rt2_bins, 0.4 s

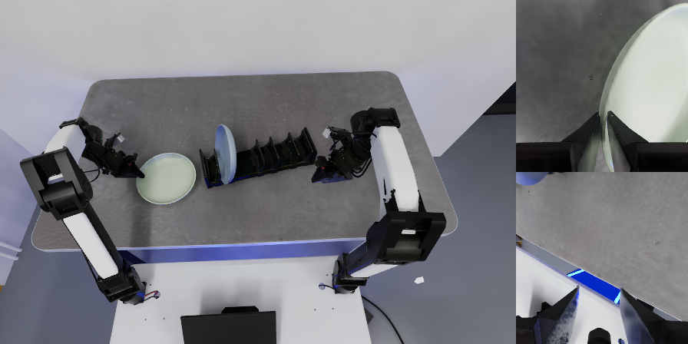R 237 -232 199, -5 53 -85, 18 -83 -53, 35. L 359 329 56, -6 -55 -83, -7 -83 55, 6. Camera -123 -50 870, 51 -2 -86, -5 -100 0

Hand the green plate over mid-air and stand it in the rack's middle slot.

0 108 138 125 93 83 201 145 90 101 169 128 128 128 255
